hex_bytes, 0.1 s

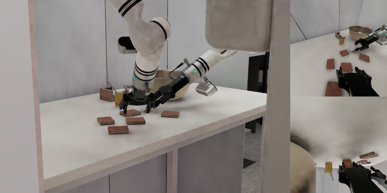R 32 293 1306, -79 54 -30, 36 0 -93, 43. L -24 274 1127, -13 70 70, 98 1 18, 63. Camera 326, 0 21 98, 100 0 0

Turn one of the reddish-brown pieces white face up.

8097FF8007FD80C80101B800800800800800800000
